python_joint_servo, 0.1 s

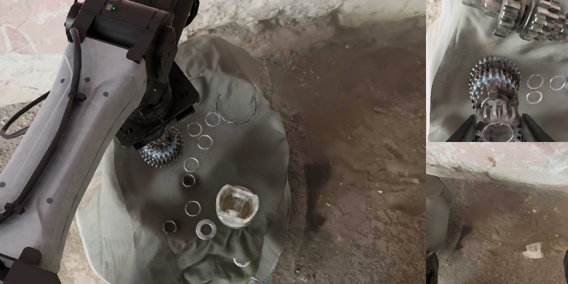R joints -12 77 98 -83 -6 -11, 280 -353 304, 49 0 -87, 1 -100 1, 98. L joints -37 125 110 -74 0 -54, 340 50 86, 1 -2 -100, 28 -96 2, 34. Camera 92 60 764, 29 -10 -95, -33 -95 0
right.servo_j([-0.210, 1.339, 1.715, -1.440, -0.104, -0.193])
right.gripper.move(0.098)
left.servo_j([-0.651, 2.174, 1.926, -1.299, 0.007, -0.935])
left.gripper.move(0.034)

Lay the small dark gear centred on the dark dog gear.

left.servo_j([-0.652, 2.224, 1.932, -1.307, 0.002, -0.936])
left.gripper.move(0.023)
